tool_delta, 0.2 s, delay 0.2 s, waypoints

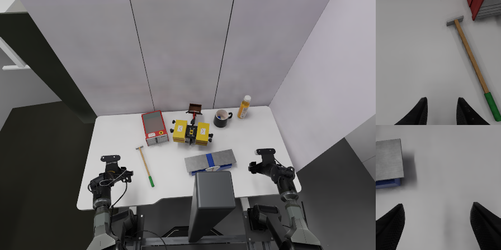R 343 893 356, -5 85 52, 100 0 8, 67. L -318 896 326, -2 86 52, 100 -1 6, 29. Camera 1072, 0 84 55, 100 0 0

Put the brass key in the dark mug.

done
